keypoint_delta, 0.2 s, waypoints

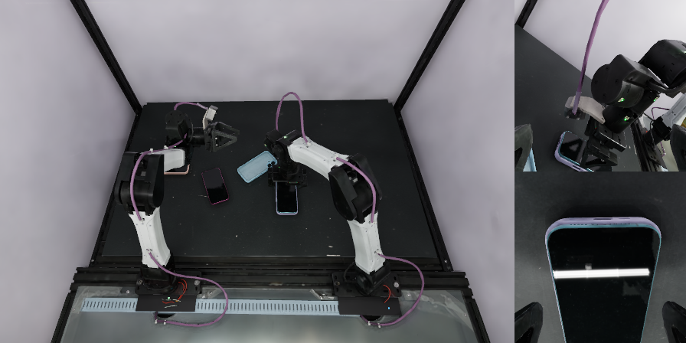R 78 897 480, 1 100 -3, 100 -1 -2, 85. L -97 727 577, 100 0 -1, -1 -62 -78, 93. Camera 940, -3 86 52, 100 3 0

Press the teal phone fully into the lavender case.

R501491491493499503502500503 L500500500500497496500503503
